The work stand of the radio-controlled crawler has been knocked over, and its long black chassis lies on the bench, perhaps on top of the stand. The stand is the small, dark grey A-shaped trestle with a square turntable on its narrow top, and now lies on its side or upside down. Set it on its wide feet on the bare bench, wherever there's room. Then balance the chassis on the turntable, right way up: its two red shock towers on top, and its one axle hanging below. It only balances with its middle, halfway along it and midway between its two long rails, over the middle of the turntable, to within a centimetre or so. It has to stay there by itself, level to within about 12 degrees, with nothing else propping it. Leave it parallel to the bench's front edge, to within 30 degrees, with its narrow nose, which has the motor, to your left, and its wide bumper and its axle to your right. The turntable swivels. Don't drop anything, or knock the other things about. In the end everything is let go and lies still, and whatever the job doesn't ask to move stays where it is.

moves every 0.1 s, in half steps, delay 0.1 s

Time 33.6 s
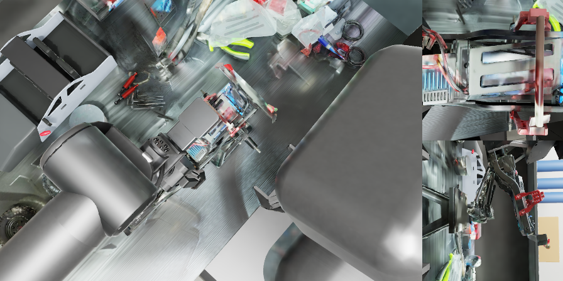C579 R521697281424499565565500576106e618652279 L482686278523595520570498429076e429612207

L525492532e500488545
L518494530503498503490
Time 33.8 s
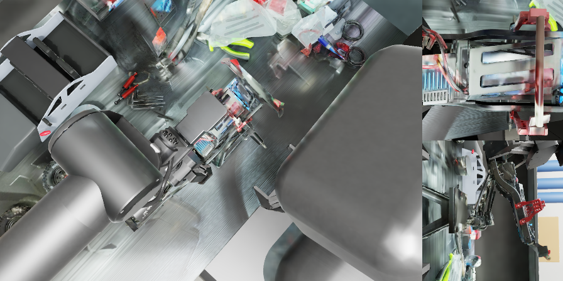C579 R521697281424499565565500576106e618652279 L485685281523595520570498429076e429612212

L516494528
L522492529
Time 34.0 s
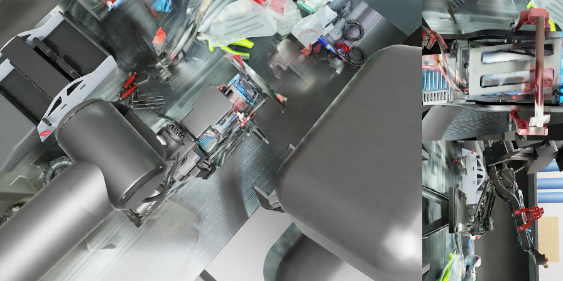C579 R521697281424499565565500576106e618652279 L487685283522596520571499430076e430612216

L521494530503498500490e504484541
L523494530e502478546
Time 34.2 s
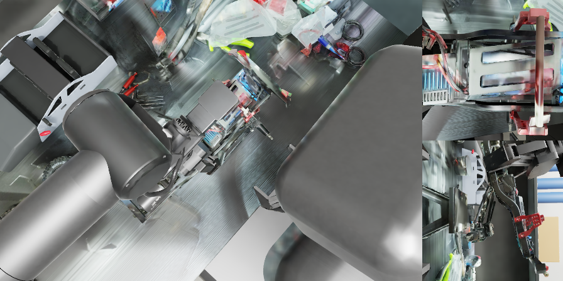C579 R521697281424499565565500576106e618652279 L489685285522596520571499430076e430612220

L518494530500498503490
L519494528
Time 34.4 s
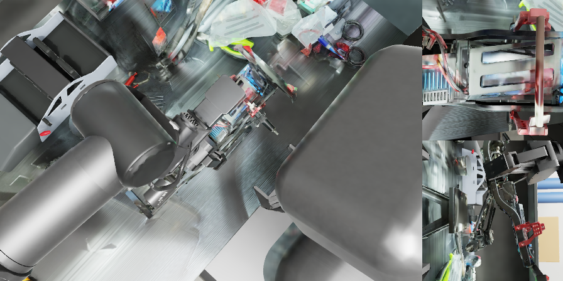C579 R521697281424499565565500576106e618652279 L491685287521596520572499431076e431611224

L522494529
L521494530e509480537
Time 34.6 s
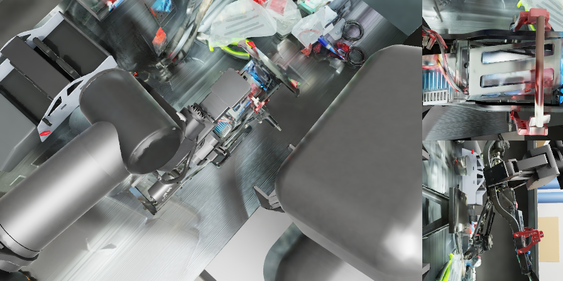C579 R521697281424499565565500576106e618652279 L493686289520596519572499431076e432611228

L521496527501498502490e507474539
L509494519
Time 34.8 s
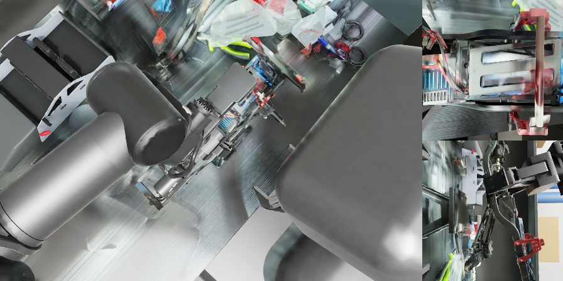C579 R521697281424499565565500576106e618652279 L496686291520596519572498431076e433610231

L507502515
L507506515498498501490
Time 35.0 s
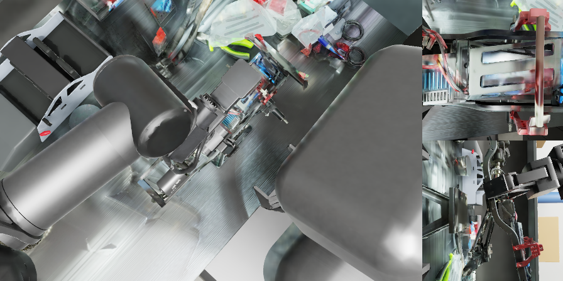C579 R521697281424499565565500576106e618652279 L496686292519596519573499431076e434609234

L510510515e511490528
L512508514500500503490e509488526
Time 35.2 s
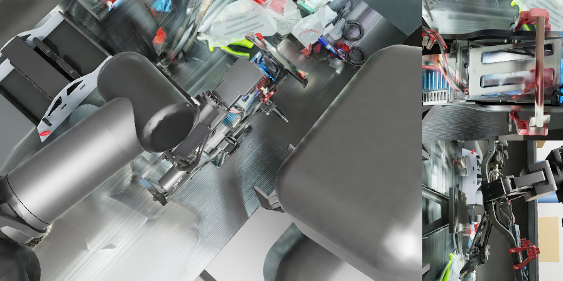C579 R521697281424499565565500576106e618652279 L497687293519597518573498432076e435609236

L508506512
L508506512500500503490
